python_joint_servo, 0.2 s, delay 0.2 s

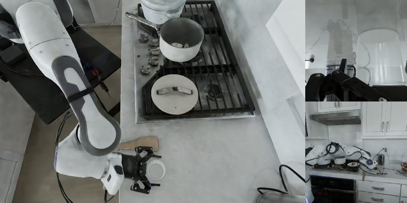R joints -2 42 -16 -84 86 132 -110, 827 -84 38, 65 51 -56, -61 79 1, 87. Camera 846 -145 705, -30 34 -89, 75 67 0
arm.servo_j([-0.030, 0.737, -0.283, -1.474, 1.504, 2.311, -1.920])
arm.gripper.move(0.087)

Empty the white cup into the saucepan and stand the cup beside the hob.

arm.servo_j([-0.041, 0.681, -0.290, -1.531, 1.483, 2.294, -1.930])
